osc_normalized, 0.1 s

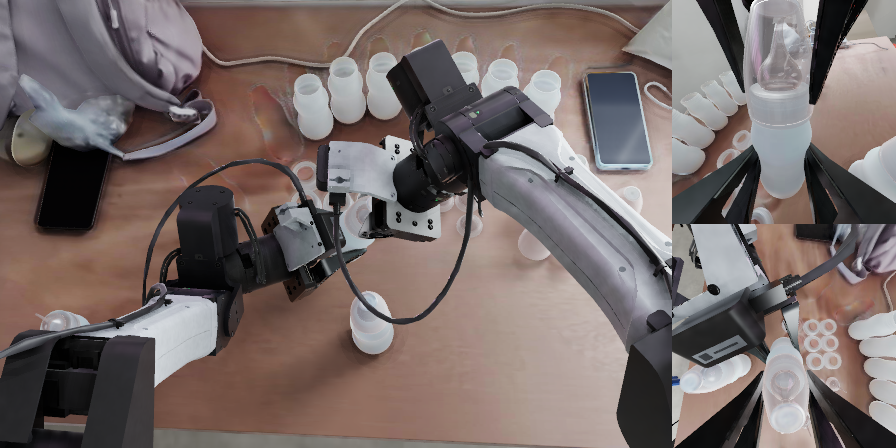R 321 59 164, 2 56 -83, 100 5 6, 43. L 321 89 103, 47 -80 -36, -88 -43 -20, 45. Camera 3 9 839, 41 12 -91, 7 -99 -10

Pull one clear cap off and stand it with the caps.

[-0.008, -0.013, 0.073, 0.000, 0.000, 0.000, 1.00, 0.000, 0.000, 0.000, 0.000, 0.000, 0.000, 0.99]
